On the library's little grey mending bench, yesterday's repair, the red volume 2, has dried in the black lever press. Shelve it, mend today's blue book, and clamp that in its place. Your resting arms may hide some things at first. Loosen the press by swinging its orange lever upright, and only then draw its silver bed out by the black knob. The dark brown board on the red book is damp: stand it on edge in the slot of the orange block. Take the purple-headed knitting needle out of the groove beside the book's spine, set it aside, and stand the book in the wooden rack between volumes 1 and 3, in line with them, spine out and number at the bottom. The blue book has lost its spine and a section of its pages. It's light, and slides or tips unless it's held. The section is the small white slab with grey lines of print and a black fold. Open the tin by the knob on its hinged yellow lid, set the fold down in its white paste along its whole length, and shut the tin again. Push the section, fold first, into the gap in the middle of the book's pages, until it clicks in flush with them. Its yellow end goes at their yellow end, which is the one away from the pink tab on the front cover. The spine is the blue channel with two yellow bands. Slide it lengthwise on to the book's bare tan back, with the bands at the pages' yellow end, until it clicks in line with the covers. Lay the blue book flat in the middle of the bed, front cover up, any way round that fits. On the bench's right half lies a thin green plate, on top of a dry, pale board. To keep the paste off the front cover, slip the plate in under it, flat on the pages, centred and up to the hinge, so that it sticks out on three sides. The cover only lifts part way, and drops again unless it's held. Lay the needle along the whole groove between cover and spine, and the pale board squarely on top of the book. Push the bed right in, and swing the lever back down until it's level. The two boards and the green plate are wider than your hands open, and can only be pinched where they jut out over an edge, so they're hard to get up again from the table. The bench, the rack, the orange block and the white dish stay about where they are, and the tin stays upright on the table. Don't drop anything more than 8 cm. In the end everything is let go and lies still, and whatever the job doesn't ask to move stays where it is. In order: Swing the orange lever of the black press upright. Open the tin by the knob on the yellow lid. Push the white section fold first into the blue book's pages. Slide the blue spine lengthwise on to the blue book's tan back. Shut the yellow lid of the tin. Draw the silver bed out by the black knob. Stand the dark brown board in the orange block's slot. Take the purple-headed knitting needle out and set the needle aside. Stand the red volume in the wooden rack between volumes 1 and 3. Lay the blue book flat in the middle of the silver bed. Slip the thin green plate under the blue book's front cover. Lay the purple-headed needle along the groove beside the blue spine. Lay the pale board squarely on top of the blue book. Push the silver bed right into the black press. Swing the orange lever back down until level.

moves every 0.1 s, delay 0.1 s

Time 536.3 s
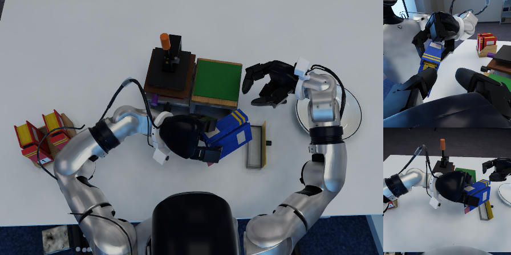C570 R531662326416509446447512584028e565662283 L510671304573567514552459425032e437660290

R503502489483503498517 L500497504
R501503492486503499514 L500497504
R501503493488503499511 L500496504
R501503493488503499509 L500496504
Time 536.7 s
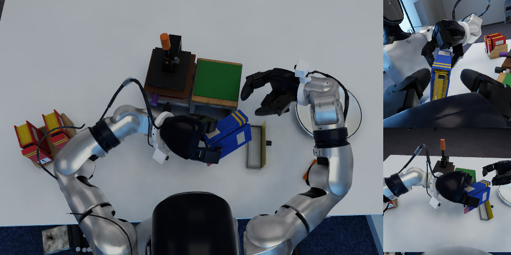C570 R531660321417500445447527580043e567659282 L510671304572568515552461424032e437659290

R502504496491503499507 L500497504
R500505498493503499506 L500497504
R499504498494504498505 L500496504
R498504497494504498505 L500496504
